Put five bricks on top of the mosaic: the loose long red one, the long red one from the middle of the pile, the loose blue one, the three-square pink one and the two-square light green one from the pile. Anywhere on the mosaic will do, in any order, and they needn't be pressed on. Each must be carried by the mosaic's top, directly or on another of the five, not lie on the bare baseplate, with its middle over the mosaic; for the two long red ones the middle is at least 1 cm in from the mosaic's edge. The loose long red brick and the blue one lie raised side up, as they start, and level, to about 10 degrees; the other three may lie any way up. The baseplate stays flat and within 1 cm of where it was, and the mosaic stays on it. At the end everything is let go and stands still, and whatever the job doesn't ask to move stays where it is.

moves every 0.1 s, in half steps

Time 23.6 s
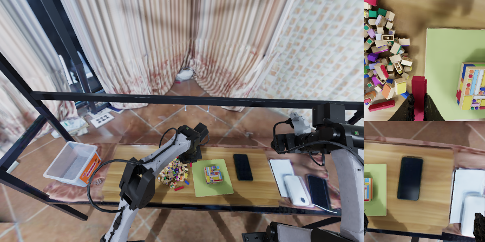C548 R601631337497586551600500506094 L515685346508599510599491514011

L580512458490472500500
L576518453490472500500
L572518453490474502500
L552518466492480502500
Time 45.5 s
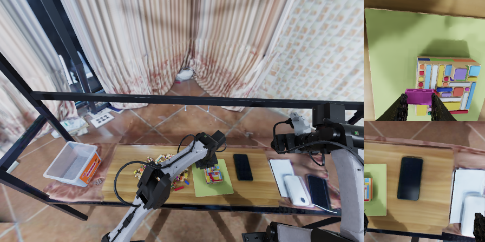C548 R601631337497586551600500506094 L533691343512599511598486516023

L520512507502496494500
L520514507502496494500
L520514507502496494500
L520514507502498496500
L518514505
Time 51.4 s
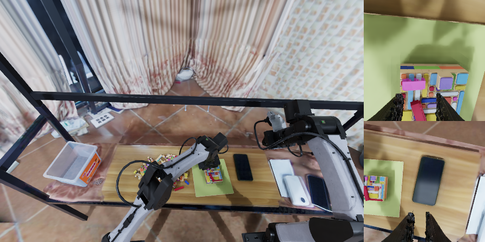C548 R587640345488590541599505516013 L537694345517597515597481517031

R450544538490498500500 L445414523512498493500
R452540534492498500500 L437420525510500494500
R450542532492498500500 L422426534512500495500
R453540528492500500500 L418436538512502497500
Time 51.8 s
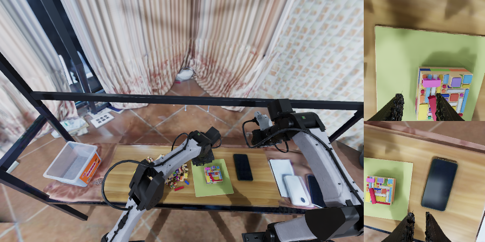C548 R579645350486592537598507520013 L528688348517597517596480519031

R447542528492500500500 L412444532512504499500
R461534520492500498500 L441446527514504495500
R459534520494500498500 L443442527516506495500
R455536520492500498500 L441438527518506495500
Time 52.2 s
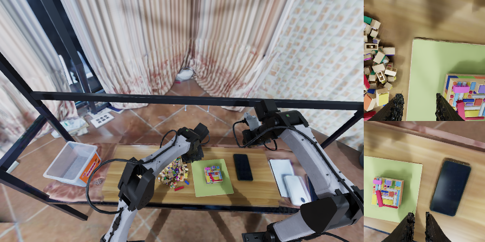C548 R571650352484593532597508523013 L516686350514598517597483520031

R443540521492498498500 L426436531518506495500
R459532518494500498500 L443442529516504495500
R457528518496500498500 L441440529518504495500
R451526518496500496500 L437444523518506497500
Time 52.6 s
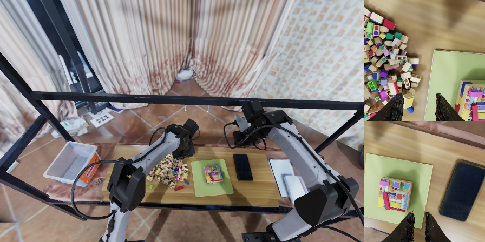C548 R564656353484595528596509526013 L506682353513597519597483520031

R437534519494498496500 L425444519516506499500
R427538519492496496500 L413438522518504497500
R427532519494498496500 L411436520520504499500
R431526517498498496500 L415440512518504499500
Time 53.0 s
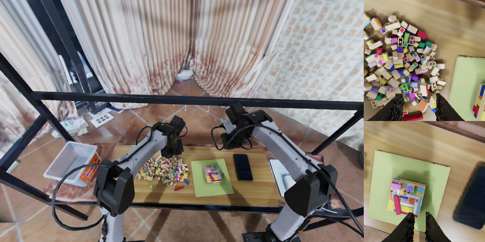C548 R552663354484597521595509530013 L492679354512597521597484520031

R427528513498498496500 L419440510518506501500
R426532509496498496500 L418442506518506501500
R430532509496498496500 L420446502518506503500
R426534507494498494500 L418446496516506503500
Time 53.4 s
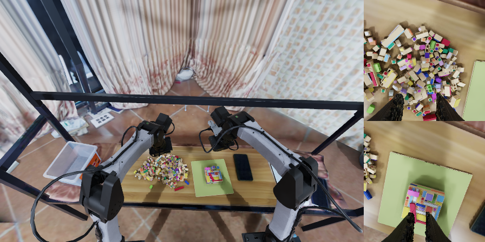C548 R540668354484597517594509534013 L479674354510597524597485520031

R426534503494498494500 L418446494516506503500
R428532499494498494500 L420448492516506505500
R428536489494498492500 L421450484514506505500
R429538485492498490500 L423452480512506507500
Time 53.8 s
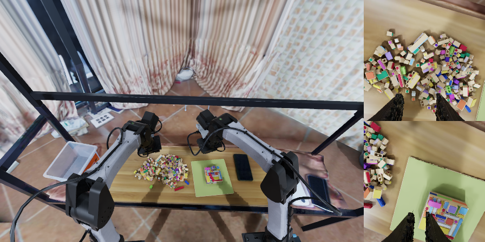C548 R528673354485598513592509538013 L467670353508596528597486520031

R431538483492498490500 L423454476512506507500
R431540479493498488500 L423456470510506506500
R435542473493498488500 L424456464510506508500
R437542469491498486500 L428456463508506508500
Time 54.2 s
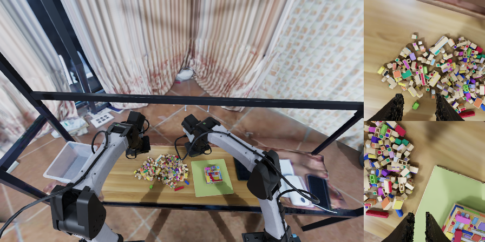C548 R515678352485598512591509541013 L457666351506595530597487520031

R440546465491498484500 L432458461508506508500
R442550463491498484500 L432460459508504508500
R444554459491498482500 L434462455506504508500
R467542468491500484500 L452468464506506506500
